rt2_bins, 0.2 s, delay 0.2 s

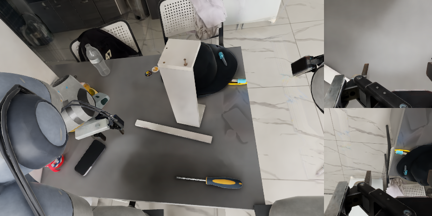R 346 -323 385, 45 0 -90, 1 100 0, 88. L 369 366 74, -19 -17 -97, -18 97 -13, 88. Camera -12 -15 868, 52 17 -83, -2 -98 -21

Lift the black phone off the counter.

0 128 128 128 128 128 128 0 121 151 127 132 119 101 0
